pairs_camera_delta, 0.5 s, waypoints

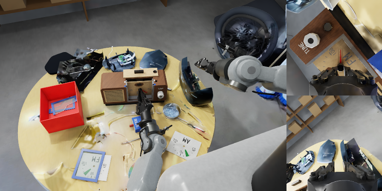R 241 -133 910, -23 -21 95, 87 39 29, 23. L -13 -16 1031, -18 -81 56, -62 54 57, 17. Camera 891, 0 -62 -79

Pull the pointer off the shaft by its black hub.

R: position x=+0 y=+0 z=+0 rotation rx=+0.0 ry=+0.0 rz=+0.0 grip=+1 | L: position x=+12 y=+53 z=-48 rotation rx=-4.2 ry=+16.0 rz=-4.2 grip=-17
